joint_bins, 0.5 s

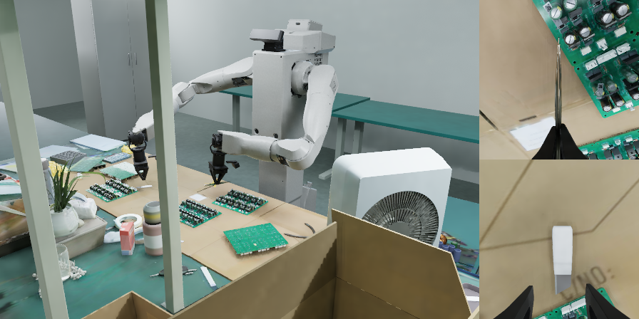R joints -41 -66 62 82 30 44 66, 529 -483 57, -6 4 -100, 52 85 0, 41. L joints 54 21 -92 -107 -45 -27 83, 362 -119 77, 9 -4 -100, 44 90 0, 3. Camera 1692 1201 876, -70 -62 -34, -66 75 0

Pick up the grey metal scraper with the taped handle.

132 137 131 112 144 132 113 119 116 161 136 103 124 171 132 0
